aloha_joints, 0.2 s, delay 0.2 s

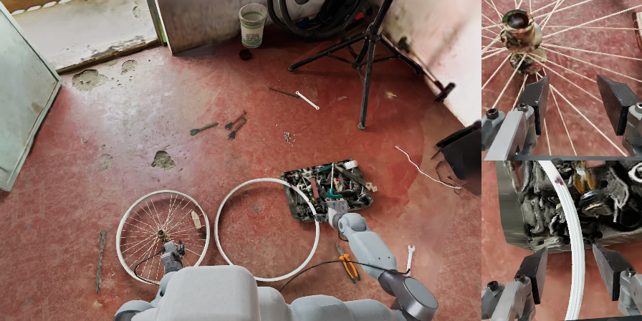R joints -50 25 -15 79 75 -32 -4, 441 -439 116, 39 17 -91, 9 -99 -14, 45. L joints 96 -76 -21 -104 -32 15 -29, 330 270 98, 68 19 -71, 32 -94 6, 43. Camera 52 -48 1488, 46 -1 -89, -2 -100 0
[1.684, -1.320, -0.360, -1.821, -0.557, 0.265, -0.506, 0.43, -0.880, 0.430, -0.259, 1.372, 1.312, -0.556, -0.068, 0.44]

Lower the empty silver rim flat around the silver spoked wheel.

[1.514, -1.408, -0.199, -1.797, -0.891, 0.427, -0.799, 0.44, -0.880, 0.430, -0.259, 1.372, 1.312, -0.556, -0.068, 0.44]
